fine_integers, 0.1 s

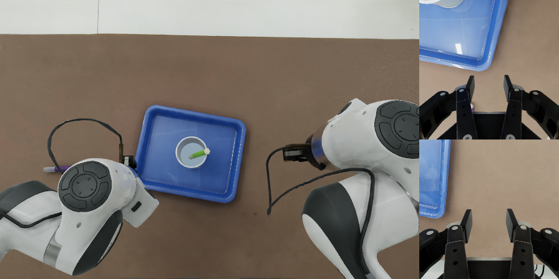R 502 -219 227, 0 0 -100, 6 -100 0, 46. L 432 195 143, -2 6 -100, -100 -4 1, 48. Camera 444 12 865, 15 -2 -99, 0 -100 2
50249,-21858,22739,31366,983,20,4589,43154,19532,14302,-22464,21494,836,4825

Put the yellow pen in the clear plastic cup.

50232,-21885,22747,31362,981,5,4595,38455,26372,12712,-20646,19388,4326,5215
